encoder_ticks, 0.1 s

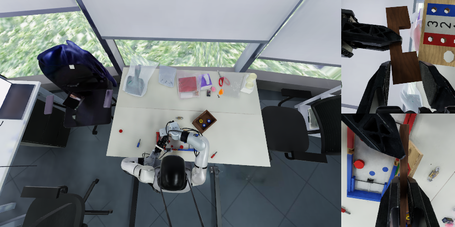R joints -132 -28 103 5 58 50 59, 273 6 149, 6 1 -100, 95 31 6, 8. L joints -26 57 -78 -43 45 54 31, 254 41 128, 86 -50 12, 7 -11 -99, 37. Camera 70 26 1122, 32 0 -95, 5 -100 1
542,1725,3218,2105,2708,2614,2720,8,1753,2701,1161,1564,2557,2659,2396,37

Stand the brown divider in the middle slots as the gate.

543,1725,3218,2104,2708,2614,2719,0,1753,2701,1161,1564,2557,2658,2396,50
